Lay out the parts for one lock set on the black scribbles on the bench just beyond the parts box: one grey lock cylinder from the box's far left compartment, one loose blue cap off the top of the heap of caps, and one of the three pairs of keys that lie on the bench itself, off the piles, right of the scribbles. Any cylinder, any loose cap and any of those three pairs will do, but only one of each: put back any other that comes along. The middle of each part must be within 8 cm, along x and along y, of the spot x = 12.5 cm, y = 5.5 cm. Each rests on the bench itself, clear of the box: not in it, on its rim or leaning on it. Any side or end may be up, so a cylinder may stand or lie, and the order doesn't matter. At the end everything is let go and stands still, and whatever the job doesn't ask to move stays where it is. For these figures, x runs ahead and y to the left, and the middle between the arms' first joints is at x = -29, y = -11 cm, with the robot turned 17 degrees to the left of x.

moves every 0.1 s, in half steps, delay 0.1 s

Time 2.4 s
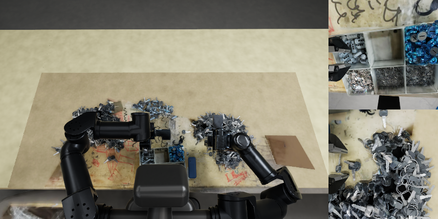C564 R565780336502598517600500491040e613726267 L477781323502593462503462407021e416700318

hold
R500508503499508502500 L505512497
R503516505497516500500 L512524489
R505530510496526502500e503494503 L516532482
R507538511496534502500e505492504 L516536482
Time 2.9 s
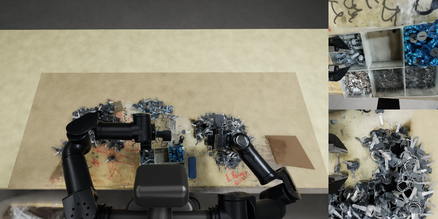C564 R565782338502599516598501482040e613727267 L479784322501593463503463407021e417702318

R512536508494532498500 L511534484e516510503
R505534507494530500500 L507532482e513504503
R502538507496518502500 L501522493
R502542504497506500500e504488514 L499516492
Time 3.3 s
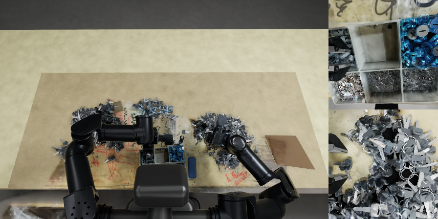C564 R566789340505599512592501461040e612728267 L481790320502593463503463407021e420705317

R502534501e511478515 L499516492
R510522503 L501516493
R506518505 L501514493e508490507
R503520503 L501514493e509486508
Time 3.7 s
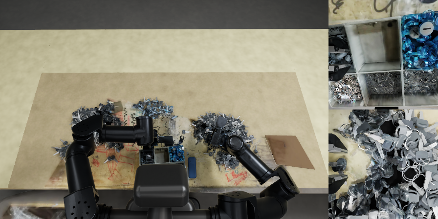C564 R567795340505599511591500459040e613726269 L481793319502593463503463407021e420706317

R499512502500500500494e503492508 L496506502500498503494
R500504500500500500494e505490507 L498502499499498502494
R504498501501500498488 L501500498500500500490
R500500500500500500488 L501500498500500500491
